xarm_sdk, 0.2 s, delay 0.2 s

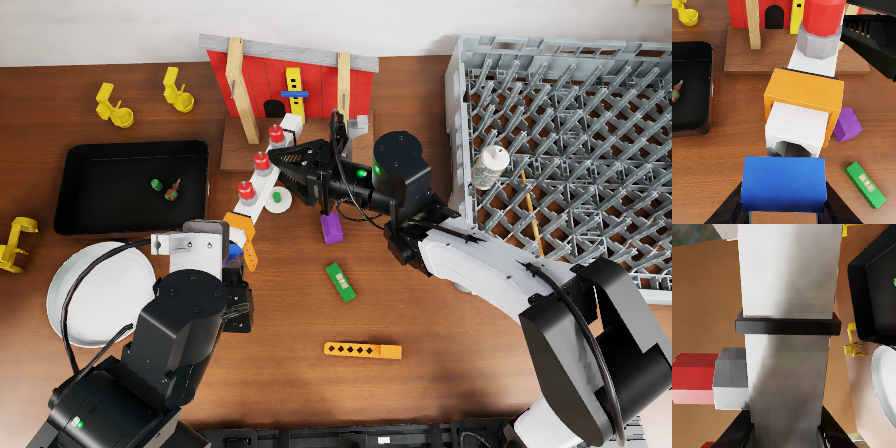R 385 100 230, 36 93 -8, -19 -2 -98, 24. L 236 157 246, 78 -12 -61, -9 -99 8, 31. Camera 70 27 792, 36 -1 -93, -4 -100 0
right.set_servo_cartesian([385.2, 99.9, 230.1, -94.8, 9.6, -22.2])
right.set_gripper_position(217)
left.set_servo_cartesian([236.2, 157.3, 246.4, 172.8, -51.7, 0.6])
left.set_gripper_position(274)

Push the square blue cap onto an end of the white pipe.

right.set_servo_cartesian([385.3, 99.9, 230.0, -94.8, 9.9, -22.2])
right.set_gripper_position(106)
left.set_servo_cartesian([239.1, 160.3, 259.7, 173.0, -53.3, 0.7])
left.set_gripper_position(169)
